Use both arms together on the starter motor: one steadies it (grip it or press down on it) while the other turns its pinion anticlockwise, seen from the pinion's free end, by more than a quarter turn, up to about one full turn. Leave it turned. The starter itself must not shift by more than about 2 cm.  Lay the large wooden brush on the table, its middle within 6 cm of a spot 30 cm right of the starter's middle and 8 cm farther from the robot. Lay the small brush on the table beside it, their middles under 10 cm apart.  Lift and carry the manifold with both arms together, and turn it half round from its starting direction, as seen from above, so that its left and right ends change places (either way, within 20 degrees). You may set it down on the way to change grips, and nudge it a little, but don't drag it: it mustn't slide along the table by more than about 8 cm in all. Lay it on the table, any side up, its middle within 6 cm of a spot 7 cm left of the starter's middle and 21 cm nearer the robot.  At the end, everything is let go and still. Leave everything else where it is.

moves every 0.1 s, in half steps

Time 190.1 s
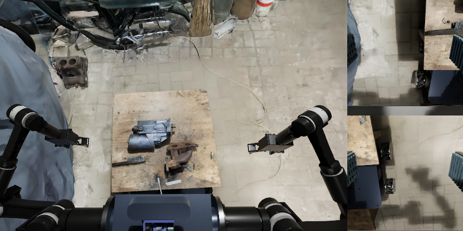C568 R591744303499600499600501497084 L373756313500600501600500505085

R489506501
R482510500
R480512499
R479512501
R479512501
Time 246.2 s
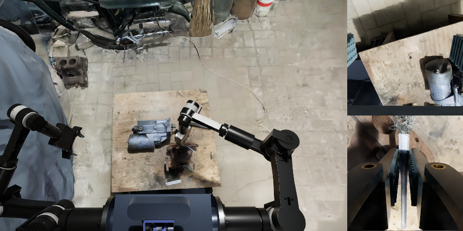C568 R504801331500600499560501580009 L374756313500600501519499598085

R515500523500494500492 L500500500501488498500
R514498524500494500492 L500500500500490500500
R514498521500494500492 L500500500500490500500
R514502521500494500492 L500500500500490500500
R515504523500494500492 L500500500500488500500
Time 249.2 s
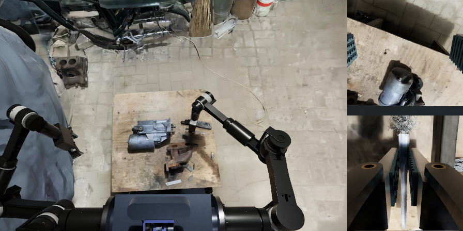C568 R519822356500600500527501596009 L374756313500600501455499589085

R500516500500496500492 L500500500500490500500
R502514501 L501500498498492499500
R502514501500496500492 L501500498500492500500
R500512503 L500500500500492500500
R499510502 L499500502500492500500
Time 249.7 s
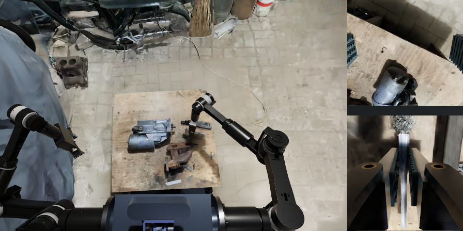C568 R520826356499600500524501597009 L374756313500600501448499585085

R502510501500498500492 L500500500500492500500
R502508501
R500508500500498500492 L498500499500494500500
R500508500 L498500499500492500500
R502506501 L500500500500492500500
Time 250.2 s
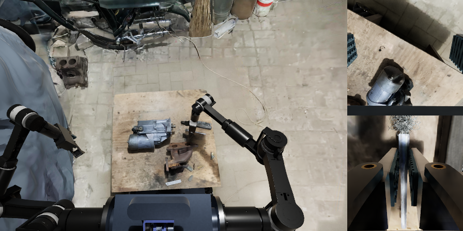C568 R520828357499600499522501597009 L374756313500600501442499582085

R500506500500498500492 L500500500500492500500
R500504500 L500500500500494500500
R500504500 L500500500500494500500
R502506501500498500492 L500500500500494500500
R502506501 L500500500500494500500
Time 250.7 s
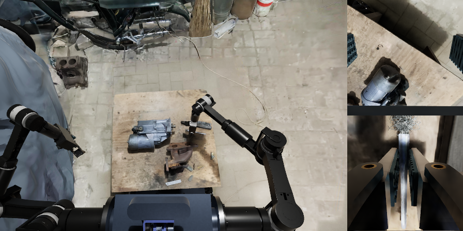C568 R520829357499600499521501598009 L374756313500600501436499577085

R500504500
R500504500 L500500500500494500500
R502504501500498500492 L500500500500492500500
R502504501
R499504502 L500500500500496500500
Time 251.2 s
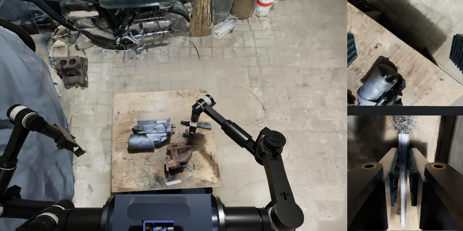C568 R520831357499600499520501598009 L374756313500600501433500574085

R499504502 L500500500500492500500
R500504500
R500502500500498500518
R500500500500498500518
R500500500500500500516
